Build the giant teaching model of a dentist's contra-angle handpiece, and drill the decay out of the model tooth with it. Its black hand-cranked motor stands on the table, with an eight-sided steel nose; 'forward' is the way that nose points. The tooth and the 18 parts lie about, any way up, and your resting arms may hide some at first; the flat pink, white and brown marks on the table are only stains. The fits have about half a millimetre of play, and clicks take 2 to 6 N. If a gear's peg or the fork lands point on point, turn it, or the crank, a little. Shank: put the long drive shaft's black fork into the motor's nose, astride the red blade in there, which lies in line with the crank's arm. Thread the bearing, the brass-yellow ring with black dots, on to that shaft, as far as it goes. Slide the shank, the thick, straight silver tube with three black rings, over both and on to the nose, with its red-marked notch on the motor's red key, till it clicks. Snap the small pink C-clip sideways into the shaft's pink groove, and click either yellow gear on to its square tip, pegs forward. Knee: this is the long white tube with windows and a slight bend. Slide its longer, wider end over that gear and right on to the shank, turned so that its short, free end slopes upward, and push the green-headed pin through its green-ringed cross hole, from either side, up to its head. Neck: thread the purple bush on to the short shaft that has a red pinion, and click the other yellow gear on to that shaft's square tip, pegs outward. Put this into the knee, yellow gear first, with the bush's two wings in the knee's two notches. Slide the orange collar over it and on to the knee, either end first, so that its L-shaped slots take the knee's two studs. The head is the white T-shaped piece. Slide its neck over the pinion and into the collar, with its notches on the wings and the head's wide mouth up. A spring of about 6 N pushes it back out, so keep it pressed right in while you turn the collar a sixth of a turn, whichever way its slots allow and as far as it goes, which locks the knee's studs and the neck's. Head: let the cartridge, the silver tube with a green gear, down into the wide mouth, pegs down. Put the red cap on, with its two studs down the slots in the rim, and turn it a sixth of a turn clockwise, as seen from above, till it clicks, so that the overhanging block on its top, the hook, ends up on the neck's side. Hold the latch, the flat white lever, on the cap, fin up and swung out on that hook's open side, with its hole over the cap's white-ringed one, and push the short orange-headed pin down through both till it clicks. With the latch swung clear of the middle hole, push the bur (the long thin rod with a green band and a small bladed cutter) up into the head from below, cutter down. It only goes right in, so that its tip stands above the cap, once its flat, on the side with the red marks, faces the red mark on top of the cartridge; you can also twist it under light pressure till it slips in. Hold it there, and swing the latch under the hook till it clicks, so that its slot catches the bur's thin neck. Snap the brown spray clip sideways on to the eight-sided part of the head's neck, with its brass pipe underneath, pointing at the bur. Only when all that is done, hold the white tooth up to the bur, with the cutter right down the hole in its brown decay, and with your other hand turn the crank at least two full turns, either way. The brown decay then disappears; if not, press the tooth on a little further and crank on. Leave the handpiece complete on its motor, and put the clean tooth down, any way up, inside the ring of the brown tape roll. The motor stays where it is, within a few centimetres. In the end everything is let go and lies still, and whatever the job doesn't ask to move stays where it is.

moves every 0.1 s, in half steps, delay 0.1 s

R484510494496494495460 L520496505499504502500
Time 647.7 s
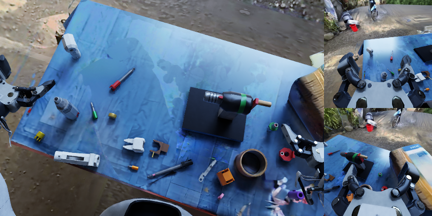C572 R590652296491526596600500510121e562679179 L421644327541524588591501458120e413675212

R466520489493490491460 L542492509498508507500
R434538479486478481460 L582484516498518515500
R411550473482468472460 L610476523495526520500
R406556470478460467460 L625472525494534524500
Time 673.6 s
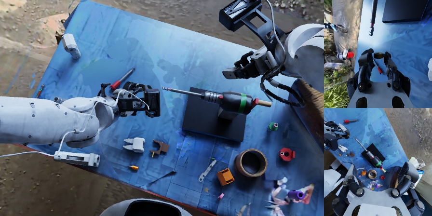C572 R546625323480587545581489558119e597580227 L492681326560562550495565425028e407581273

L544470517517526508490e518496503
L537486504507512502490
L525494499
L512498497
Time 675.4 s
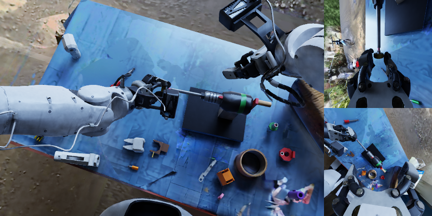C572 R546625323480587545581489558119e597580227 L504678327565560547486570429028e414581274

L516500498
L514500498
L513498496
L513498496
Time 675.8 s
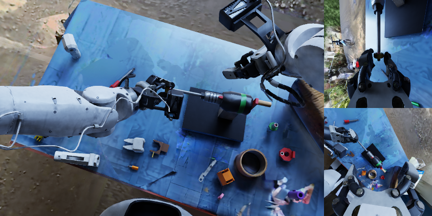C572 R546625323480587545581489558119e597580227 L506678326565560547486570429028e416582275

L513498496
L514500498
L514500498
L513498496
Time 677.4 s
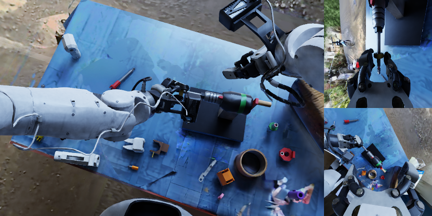C572 R546625323480587545581489558119e597580227 L517677324565560547486569429028e422584276

L514498498
L514498498
L513500496
L513498496
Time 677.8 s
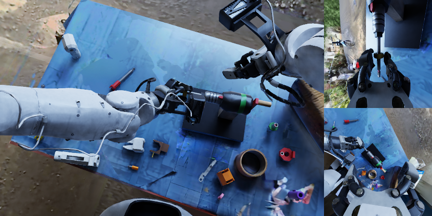C572 R546625323480587545581489558119e597580227 L519677323565560547486569429028e423584276

L514498498
L514498498
L513498496
L513498496
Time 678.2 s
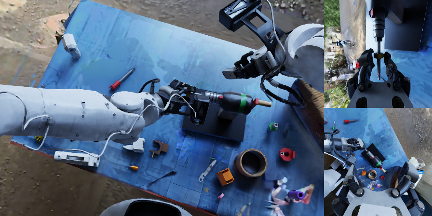C572 R546625323480587545581489558119e597580227 L522677323565560547486569429028e425585276

L514498498e501510504
L514498498e501510504
L514498498
L512498499
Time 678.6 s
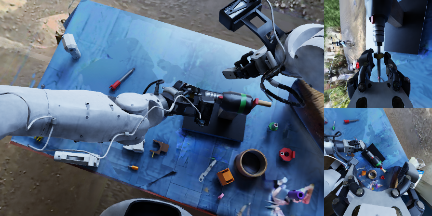C572 R546625323480587545581489558119e597580227 L524677322565560547486569429028e426586277

L513498496
L516498498
L514498498
L514498498
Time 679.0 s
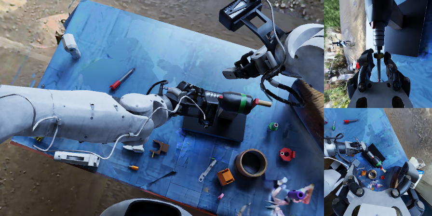C572 R546625323480587545581489558119e597580227 L527677321565560547486569429028e428586277

L514498498
L514498498
L508498500
L500500500
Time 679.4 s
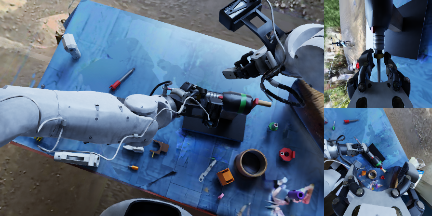C572 R546625323480587545581489558119e597580227 L529677321565560547486569429028e429587277

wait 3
L500500500500500500516
L500500500500500500516
L500500500500500500514
hold
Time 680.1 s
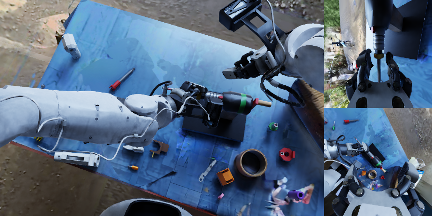C572 R546625323480587545581489558119e597580227 L529677321565560547486569429041e429587277

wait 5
L497496497
L492492494
L474478482
L459468474
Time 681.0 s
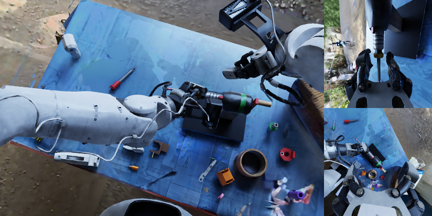C572 R546625323480587545581489558119e597580227 L527675319565560547487569429042e426585276

L437474460499496496525
L419486450498492492525
L400508441494484485516
L393518439492478479500e394530486
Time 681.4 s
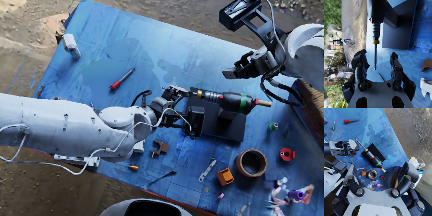C572 R546625323480587545581489558119e597580227 L512671311566556551497570428066e413582274

L385528439489474476500e387552482
L384530443488472472500
L386532451487468470500
L386532457485466469500
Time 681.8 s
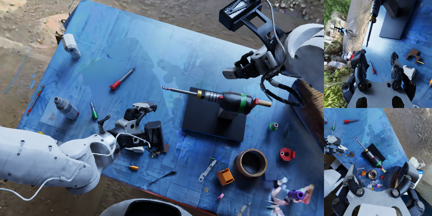C572 R546625323480587545581489558119e597580227 L490675302564545562525564427066e391592268

L386532466486464465500e376590423
L385530476485462463500e377594402
L384534485483458463500
L386530495485458463500
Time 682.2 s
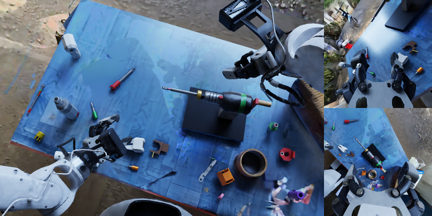C572 R546625323480587545581489558119e597580227 L468679298558535574558546433066e371606253

L387530503487460462500e439542403
L383530514488460464500e453530414
L382532523488460466500
L384530531489464468500
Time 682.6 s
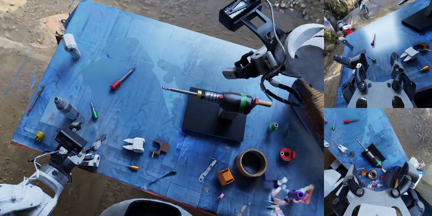C572 R546625323480587545581489558119e597580227 L446684300544527586584521451066e361612238

L389528542490468474500
L392524551493472477500
L421516543498482484500
L440512531498488492500
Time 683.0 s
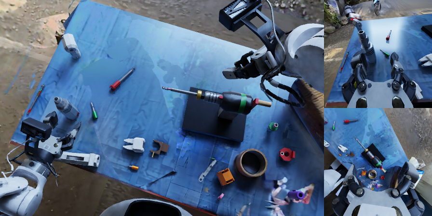C572 R546625323480587545581489558119e597580227 L426689309531526591594503467066e359612232

L473506514499494496500
L489500505
hold
hold
